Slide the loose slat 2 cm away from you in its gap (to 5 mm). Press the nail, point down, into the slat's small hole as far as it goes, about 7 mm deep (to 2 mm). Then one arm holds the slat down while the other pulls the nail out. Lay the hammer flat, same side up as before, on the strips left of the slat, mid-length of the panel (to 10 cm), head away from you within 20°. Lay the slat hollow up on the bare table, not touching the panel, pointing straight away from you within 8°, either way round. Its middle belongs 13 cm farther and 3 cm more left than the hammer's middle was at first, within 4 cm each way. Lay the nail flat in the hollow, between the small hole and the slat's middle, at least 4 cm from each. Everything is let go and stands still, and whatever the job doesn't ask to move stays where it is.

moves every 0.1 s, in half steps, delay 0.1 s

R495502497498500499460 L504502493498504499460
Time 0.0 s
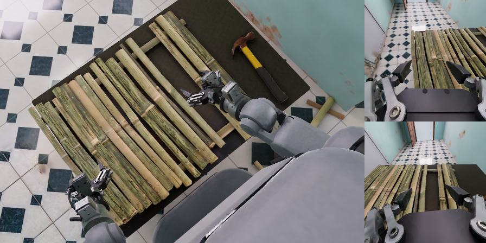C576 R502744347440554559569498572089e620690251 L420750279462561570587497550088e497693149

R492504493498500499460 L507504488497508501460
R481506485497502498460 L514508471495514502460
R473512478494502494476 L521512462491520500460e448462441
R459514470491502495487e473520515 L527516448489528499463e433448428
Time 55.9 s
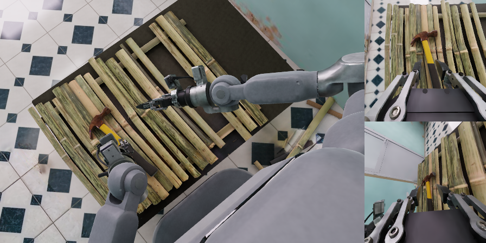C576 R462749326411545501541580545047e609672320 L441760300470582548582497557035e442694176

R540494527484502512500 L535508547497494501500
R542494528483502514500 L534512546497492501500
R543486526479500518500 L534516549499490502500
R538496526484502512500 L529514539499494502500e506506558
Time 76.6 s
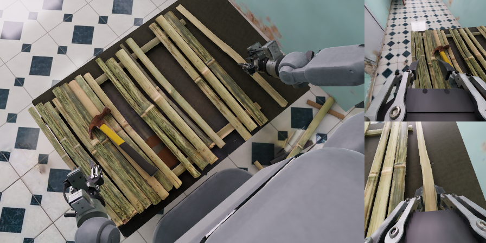C576 R554781379462580546577500564028e629646320 L419744281464565567587497549050e431665145

R505506496
R505504496
R505504496
R505504496
R505504496
R504502497
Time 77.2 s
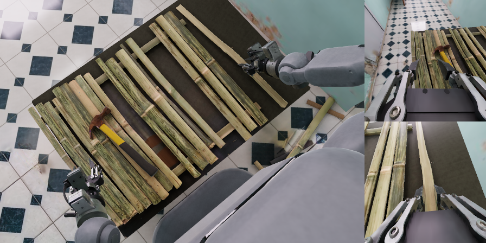C576 R554782379462581546577500564028e629646320 L419744281464565567587497549050e431665145

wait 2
R500502500
R500504500
R500508500
R500512500
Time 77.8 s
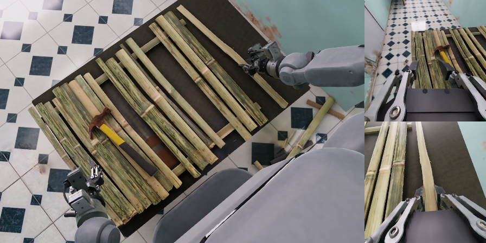C576 R555783379463581546577500564028e629647320 L419744281464565567587497549050e431665145

R499514502
R497514501
R497510501
R497506501
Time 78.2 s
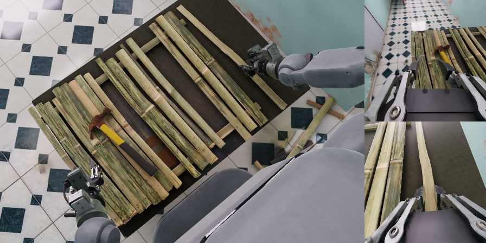C576 R555785379463581545577500564028e628648320 L419744281464565567587497549050e431665145

R497504501
hold
hold
hold
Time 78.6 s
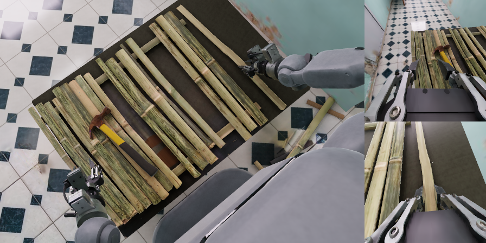C576 R555786379463581545577500564028e628649320 L419744281464565567587497549050e431665145

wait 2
R499498502500500500514
R499498502500500500513
R499498502500500500512
R499498502500500500505
hold
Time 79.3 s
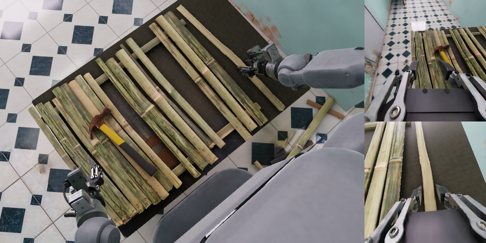C576 R555786379463581545577500564040e628649320 L419744281464565567587497549050e431665145

hold
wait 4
R500492500
R500482500
R499468502
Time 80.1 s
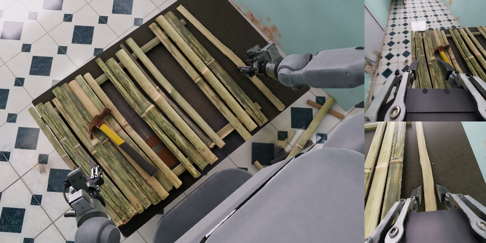C576 R555785379462581545577500564041e628648320 L419744281464565567587497549050e431665145

R500458504
R500462504
R501470503
R499486502
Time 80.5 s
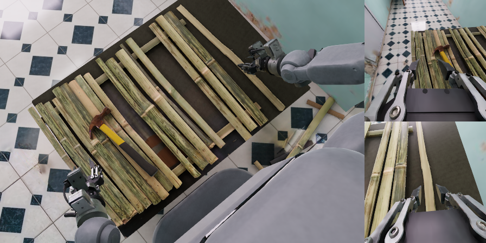C576 R555778379463581545577500564041e630643320 L419744281464565567587497549050e431665145

R499494502
hold
hold
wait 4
R504492493500498500471
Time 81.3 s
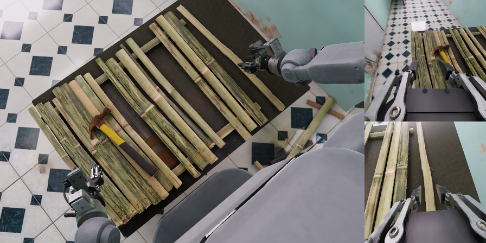C576 R555777379463581545577500564041e630642320 L419744281464565567587497549050e431665145

R506484485500498500471
R507480467501494498479
R505478450500488496493
R503484433497478494500
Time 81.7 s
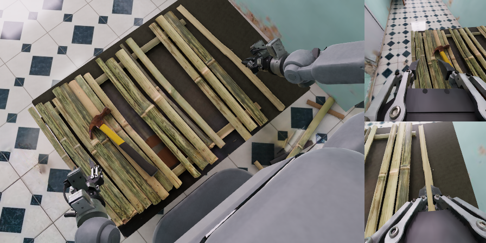C576 R555773376462581545575499566013e632638320 L419744281464565567587497549050e431665145

R502488428498472492500
R499496424496468491500
R494502421494466490500
R495504424497464489500
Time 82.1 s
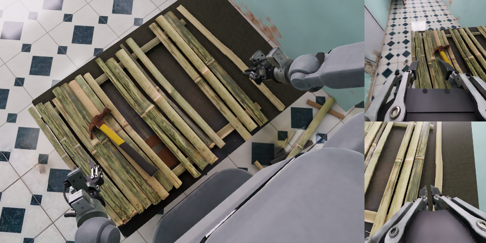C576 R555770363458583536559495580012e633631320 L419744281464565567587497549050e431665145

R492504424497464489500
R492504424497464489500
R491500426496464491500
R491500426496466491500
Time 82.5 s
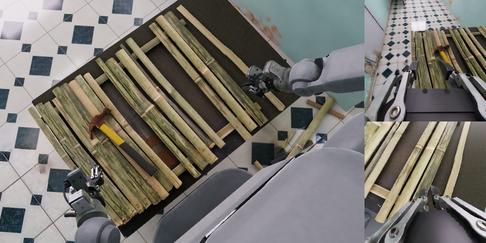C576 R553771349457587523535493593012e634629320 L419744281464565567587497549050e431665145

R492500429499466490500
R488500427496464491500
R488500427496464491500
R489500430498464492500
